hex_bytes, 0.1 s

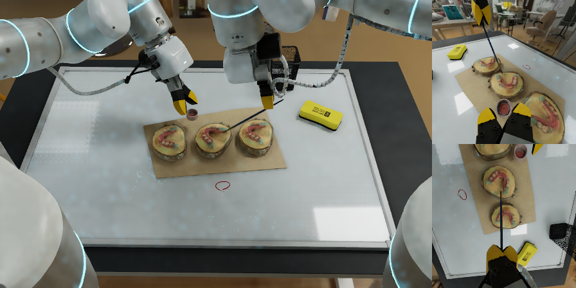R 128 685 689, 20 98 -2, 9 1 100, 3. L -63 763 751, 50 76 -41, -63 0 -78, 30. Camera 838, 0 77 64, 100 0 0

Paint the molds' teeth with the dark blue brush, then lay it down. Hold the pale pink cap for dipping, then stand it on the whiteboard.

8BE82075381B7FF88CFFF800800800800800800FFF
